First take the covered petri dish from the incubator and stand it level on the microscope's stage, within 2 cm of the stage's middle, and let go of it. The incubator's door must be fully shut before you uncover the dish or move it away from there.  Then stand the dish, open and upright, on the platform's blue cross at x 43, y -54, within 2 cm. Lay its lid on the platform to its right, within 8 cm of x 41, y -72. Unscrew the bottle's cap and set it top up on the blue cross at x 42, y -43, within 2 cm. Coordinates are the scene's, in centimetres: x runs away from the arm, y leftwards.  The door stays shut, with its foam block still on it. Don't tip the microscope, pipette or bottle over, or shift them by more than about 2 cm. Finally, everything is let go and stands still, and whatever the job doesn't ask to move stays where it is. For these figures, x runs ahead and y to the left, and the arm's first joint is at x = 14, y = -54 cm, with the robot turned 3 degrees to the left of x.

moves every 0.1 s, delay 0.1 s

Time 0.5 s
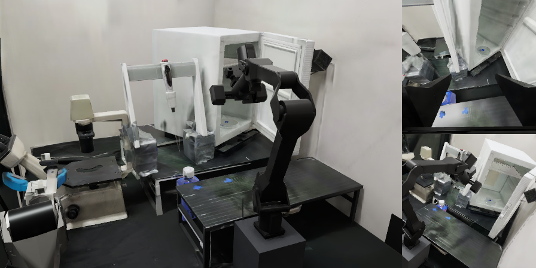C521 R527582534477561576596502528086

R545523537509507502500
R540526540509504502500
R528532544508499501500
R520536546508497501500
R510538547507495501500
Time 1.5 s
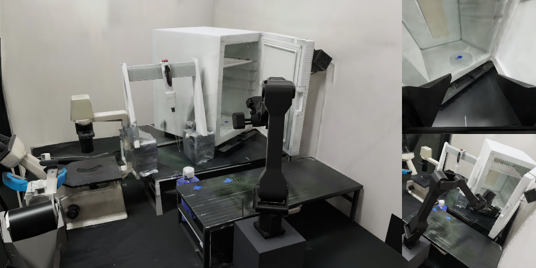C521 R545614577472541587595503530086

R496506512
R499502504
hold
R500498501
hold
hold
R500498500
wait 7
R498500510499502499500
R495501520498504498500
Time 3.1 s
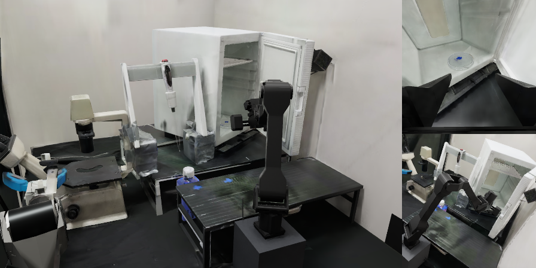C521 R544615581471540587595503531086

R492501534497506497500
R490504542497507497500
R490503543497507497500
R490503540497507497500
R493506526498505498500
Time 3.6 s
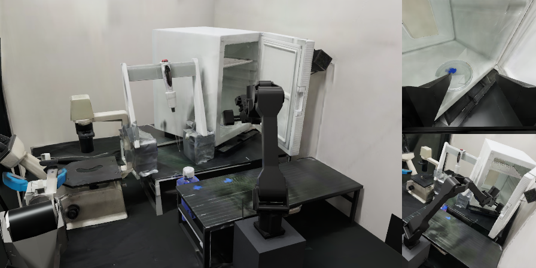C521 R540617600483546587598498520086

R498511512499503498500
R501512504
R501508502
R500507500
R500506499
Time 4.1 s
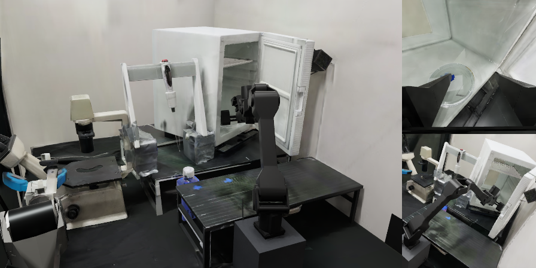C521 R538619603485546588598497518086

R500505499
R501505499
R500505499
R501505500
R501504500
R500505499
R501505499
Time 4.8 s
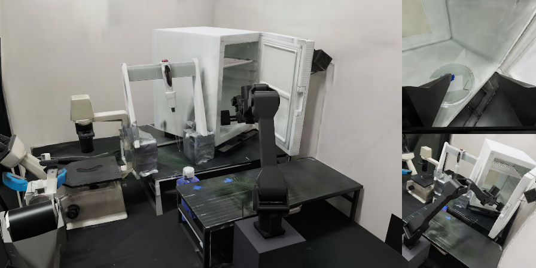C521 R538619603485546588598497518086

R501506499
R501505500
R501505499
R500505499
R500506499
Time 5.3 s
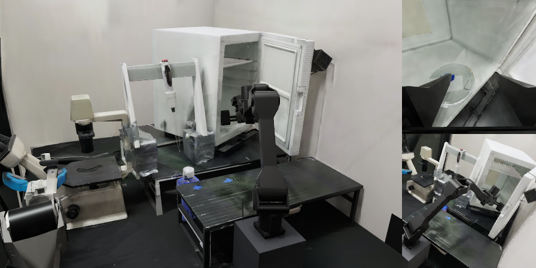C521 R538619603486545588598497518086

R501505499
R500505499
R501504499
R501505499
R500505500
R501506499
R501505499
R501506499
R500506499
R500506499
R501506499
R500505503499500500488
R501505508499500500488
R500506510499500500484
R500505510499500500491
R499505510499500500481
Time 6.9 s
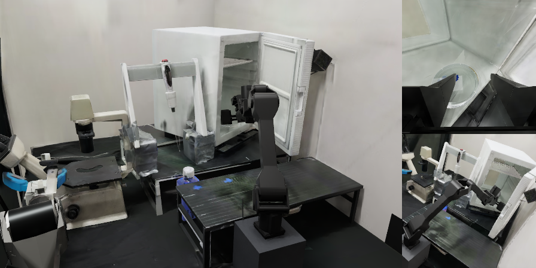C521 R538619607485545588598497518053

R500507510498500500495
R499506511498500500480
R500506511499500499495
R499507510499500499480
R500506510499500500494
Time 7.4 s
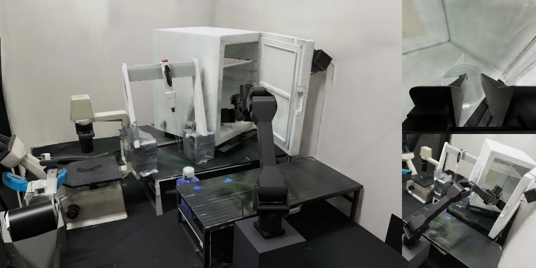C521 R538620613485545588598497518029

R500498505499500500540
R501491499499500500540
R499494484502495503536
R497497471507490506514
R498501471508490506525
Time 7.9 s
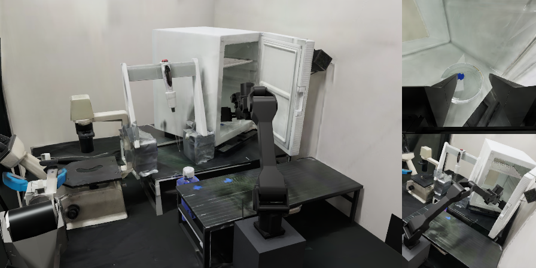C521 R538618610481544588598499522067

R500502476506492505515
R499499488503496503508
R500501496
hold
hold
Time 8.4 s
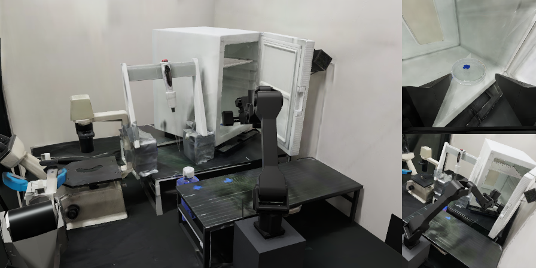C521 R538618602471536589595504530085

hold
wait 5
R500500500500500500484
R500500499500500500484
R500500500500500500495
R501501500500500500507
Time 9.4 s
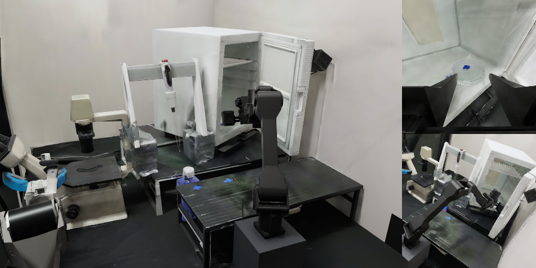C521 R538618602471536589595504530072

hold
hold
hold
hold
hold
R500500499500500500518
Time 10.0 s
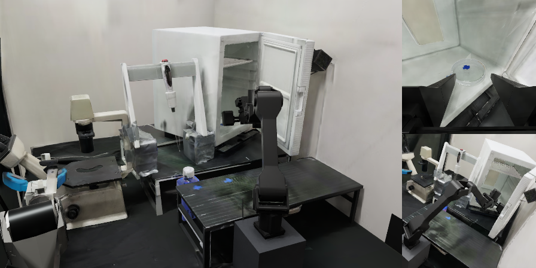C521 R538618602471536589595504530068

R500500499500500500518
R500500500500500500508
hold
hold
hold
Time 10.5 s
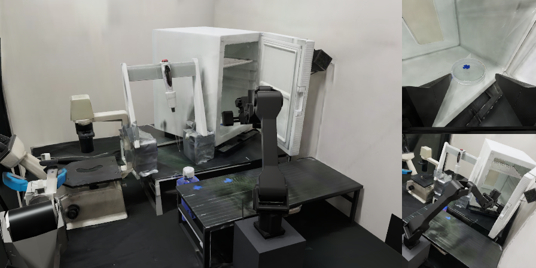C521 R538618602471536589595504530086

hold
R496506504500497500500
R492514507500494500500
R491515509500495500500
R492513510500496500500
R495507510
R497505509
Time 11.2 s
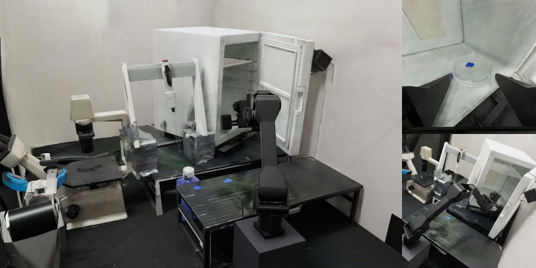C521 R534623606464535586593505537086

R497506505
R499507502
R499509500
R500509500
R500506500
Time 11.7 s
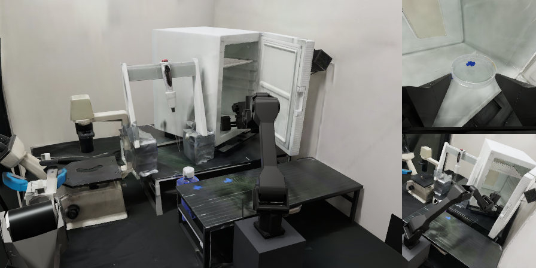C521 R534625608464534587593504537086

R500507499
R500506499
R500506499
R500506499
R499505499
R500506499
R500506499
R500506499
R500505499499500499500
R500504500499500499482
R500505500499500499482
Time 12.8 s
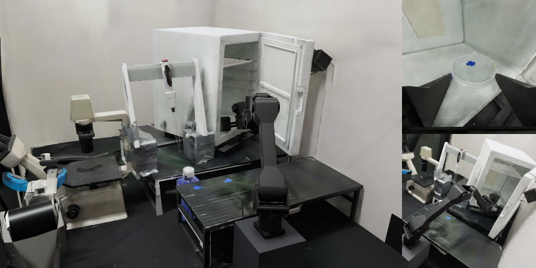C521 R533625608464534587593503537085

R501504499499500500486
R501504499499500500488
R500505499499500500488
R500505500499500500488
R501501499
R500495499
R500492500
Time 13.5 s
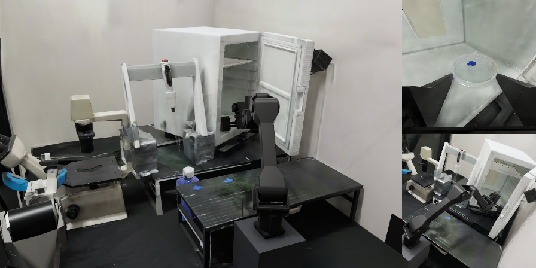C521 R533625608464535586593504538081

R500490500
R499493500
R500495500
R500498500
hold
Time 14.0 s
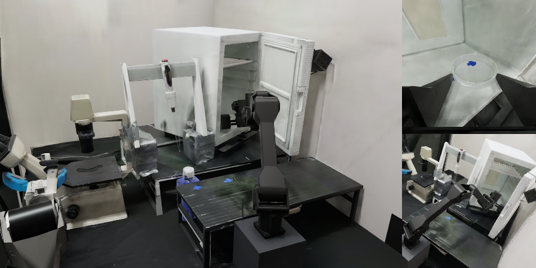C521 R533623608464536586593504537081

R502498501
R500497501
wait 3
R504498490500501499490
R509498481
R514496467499503499490
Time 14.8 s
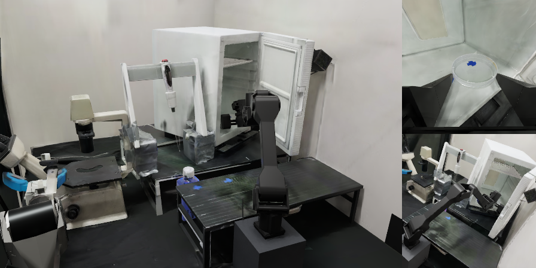C521 R534622605464536586593504537081

R518494457498503499490
R521493447498504499490
R522493442498504499490
R520489438501504500490
R518486436503504500490
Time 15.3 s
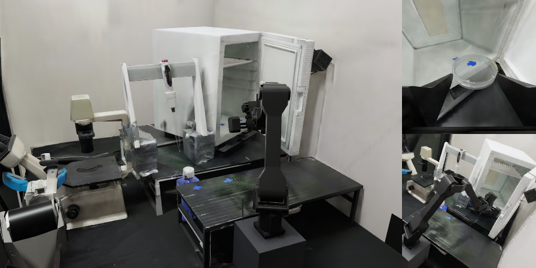C521 R544618581471539587595503530081

R509485433503504501490
R500485432502504500490
R492487431500505500490
R489488432500505500490
R477491436499501500490
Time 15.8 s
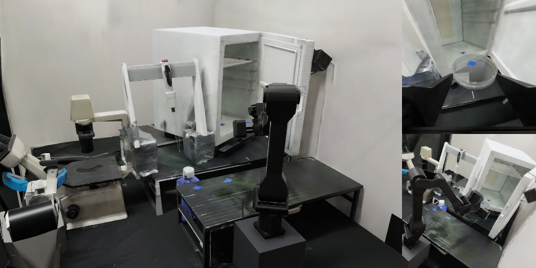C521 R545609547478536591597502523081

R466492440499497500490
R452494450500492500490
R444496459500488500490
R437498468500484500490
R434500473500483500490
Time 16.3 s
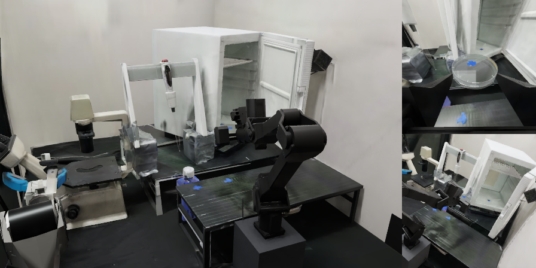C521 R524606522467536587594501535081

R433502474500483500490
R435504473500484500490
R435506470500485500490
R436506468500486500490
R438507466500487500490
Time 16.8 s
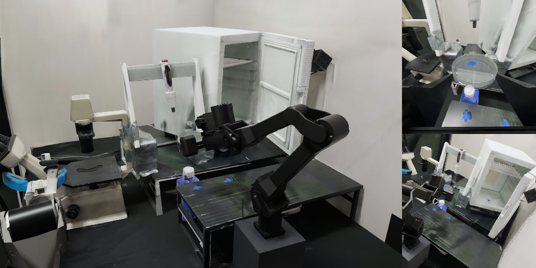C521 R488608506443537573579500562081

R439509465500488500490
R439510465500488501490
R439511466500489500490
R439514474500491500490
R438515482501492501490
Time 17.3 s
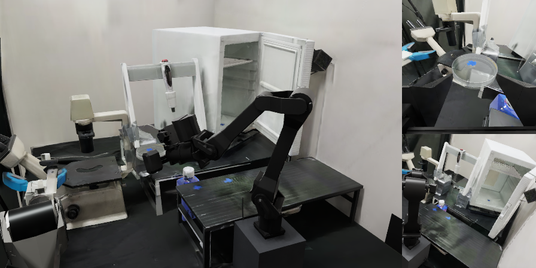C521 R458614489429537560565498576081

R440518496501496501490
R441520505
R449521515
R456521518500502501490
R467515517
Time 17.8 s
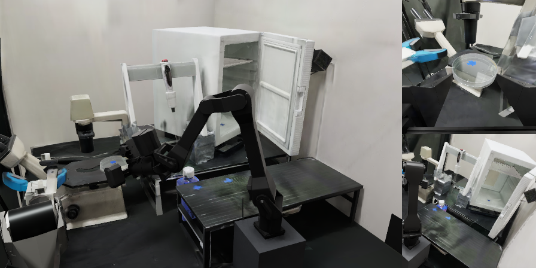C521 R431625492428536559563498578081

R476511513501502501490
R488506507
R496503501
hold
hold
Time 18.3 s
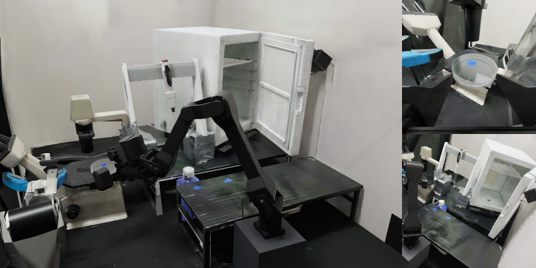C521 R425628496429535561564498577081

R492502507
R484502514500501500490
R472505523500503500490
R466507528500504500490
R465508529500504500490
R467508528500503499490
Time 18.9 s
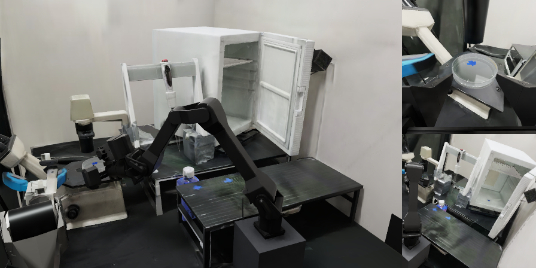C521 R412631506431535564567498574081

R478510518500502499504
R489514510
R496513503
R499509501
R500503499500500500514
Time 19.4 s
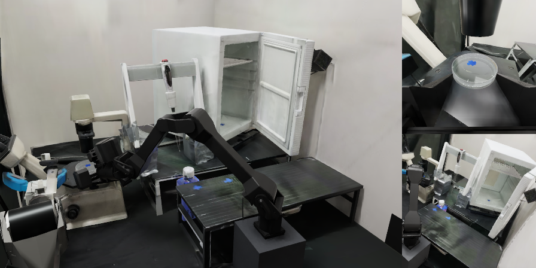C521 R406637511433535565569498572081

R500502499500500500506
R500502500
R500502500
R501502501
R500502500
R501503498498500497500
R503502497496500496500
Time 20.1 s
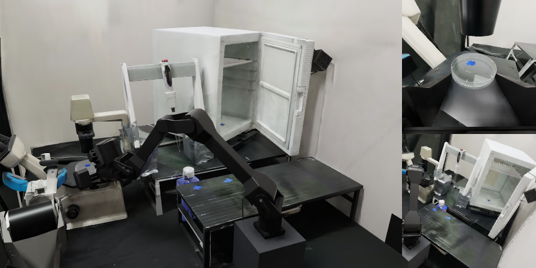C521 R406637512433536565569498572086

R506499495495500495500
R508498492495500496500
R505499494498500497500
R501499498
hold
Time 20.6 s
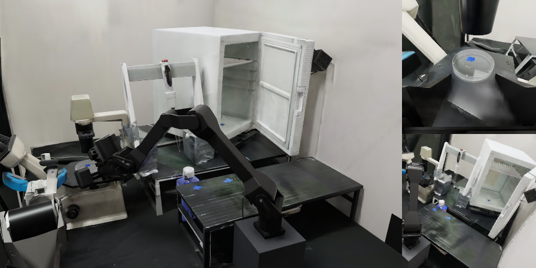C521 R408636509436543563569498572086

hold
hold
R508498494500499500500
R515494487500497501500
R527488478501496502500
R535483472501496502500
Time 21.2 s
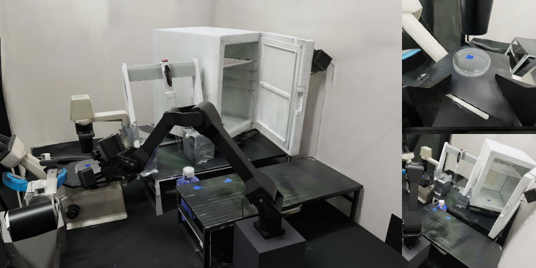C521 R413634506434543562568498573086

R544480467501496502500
R549477466501495502500
R553474468501495502500
R554472469502496502500
R560474483502499502500
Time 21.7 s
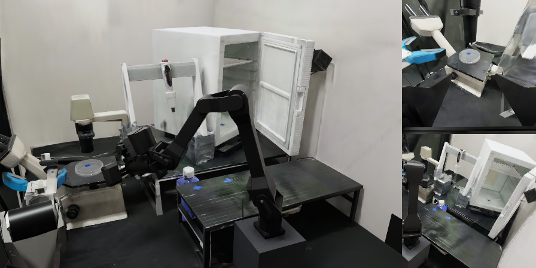C521 R435622490428539557562499578086

R564477496501502501500
R565482514500507501500
R564486523500509500500
R563489531500510500500
R560488534500511500500
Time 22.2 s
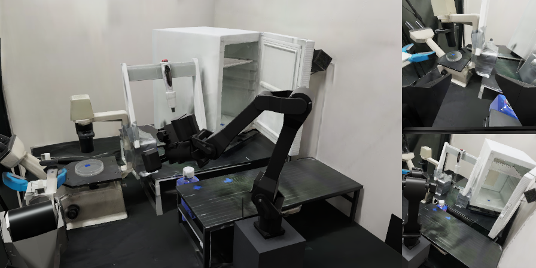C521 R470610495434537566570500571086

R560491534500512500500
R561492534500512500500
R564494532501514500500
R565496529501516500500
R567498526501518500500
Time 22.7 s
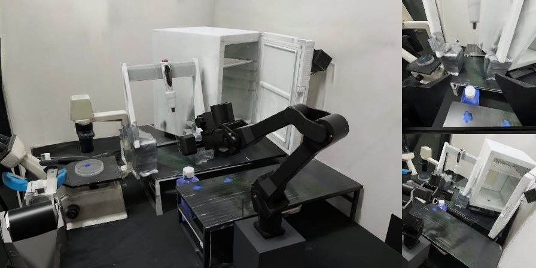C521 R501606512451536579585500552086

R568501524500519500500
R570503522501521500500
R571504520501522500500
R571504518501521501500
R571504517501521500500
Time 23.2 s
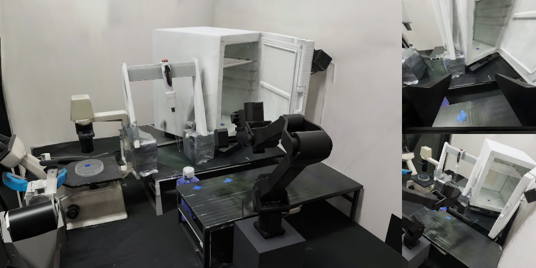C521 R535607523483535592598501518086

R571504516502519500500
R571504516502519500500
R570503514502516500500
R570503513501515500500
R562502510501512500500
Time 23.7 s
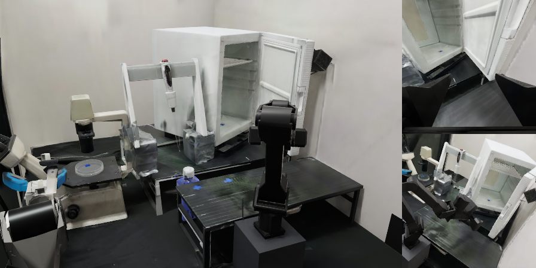C521 R571610531512532594599502487086

R553501509501510500500
R539501506500507500500
R528501505500504500500
R513501503
R504501501
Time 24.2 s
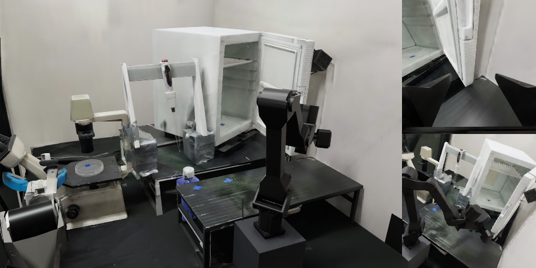C521 R589610534523532592597502475086

hold
hold
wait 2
R497500511500497500500
R496500521500495500500
R493499532501492500500
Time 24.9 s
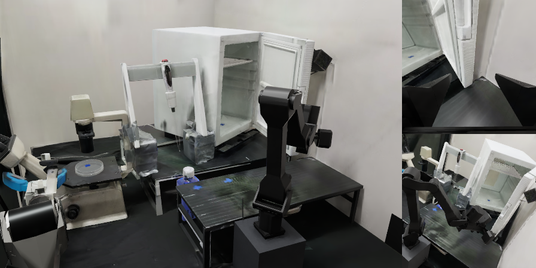C521 R588611538519532593598502479086

R492500536500490500500
R484500533500489500500
R477500527500490500500
R465500509500491500495
R456498494500492500495
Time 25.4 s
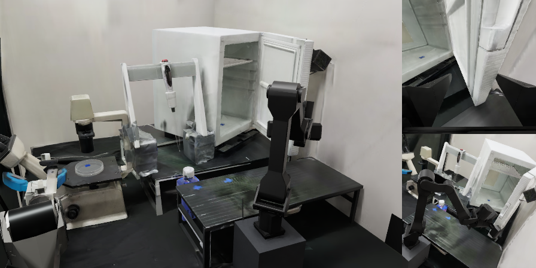C521 R581611551505532595600502494084

R451500488500492500494
R450500490500491500500
R450501493500491500492
R450499496501491500500
R451500501500491500491
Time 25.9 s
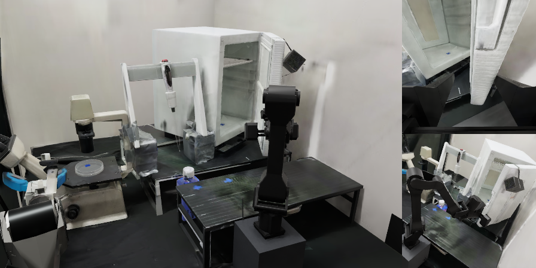C521 R557611547490532594600502510071

R450499505500490500500
R453499509500491500492
R455499510500492500500
R460499512500493500493
R463499512500494500500
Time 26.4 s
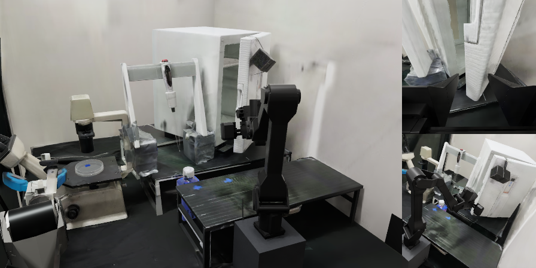C521 R533611550476532592597501525059

R471500511500496500500
R474499509500496501500
R487500505
R496499502
hold
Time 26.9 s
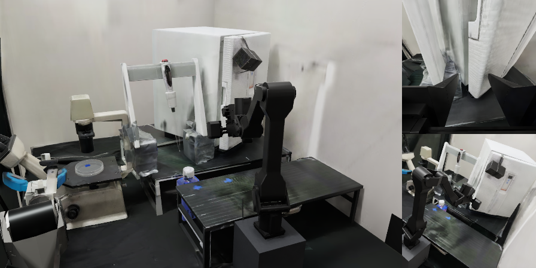C521 R522611554470532590595501531058

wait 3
R498499501
R497499502
R495501502
R497501502
R497501502
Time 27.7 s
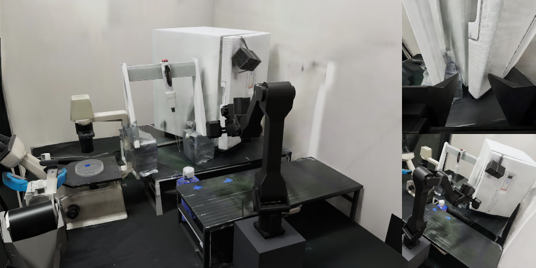C521 R521611555470532590595502531058

R496499503
R496500503
R497500502
R497500502
R500500500
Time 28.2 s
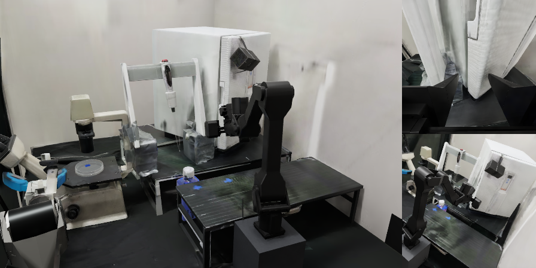C521 R520611556471532590595501530058

R500500500
R500500500
hold
hold
R506500491
R512500482
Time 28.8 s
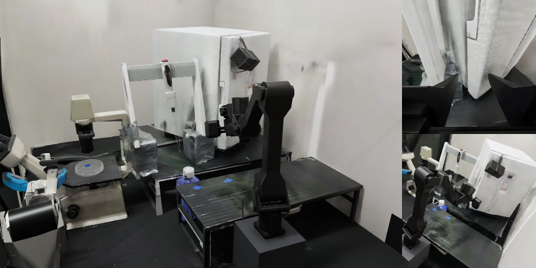C521 R520611555470532590595502531058

R517499468499501500512
R517496457498501499512
R507495443496499498505
R499492435495497498500
R476495439496492498500
